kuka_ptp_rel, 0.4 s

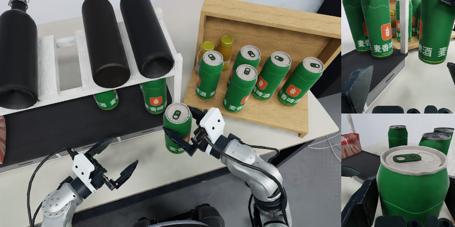R joints -27 -27 -6 -41 47 63 9, 318 -45 207, 73 68 -7, 68 -73 -2, 65. L joints -3 29 14 -32 -30 37 -47, 284 92 143, 62 -78 -6, -78 -62 2, 85. Camera 64 9 681, 49 -8 -87, -16 -99 0

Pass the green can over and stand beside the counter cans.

R: PTP_REL {A1 -4.43, A2 4.34, A3 6.60, A4 2.13, A5 -2.06, A6 0.00, A7 -2.63}
R: GRIP(51.9)
L: PTP_REL {A1 1.37, A2 0.57, A3 0.32, A4 -1.16, A5 -0.93, A6 -0.36, A7 -1.62}
L: GRIP(86.0)
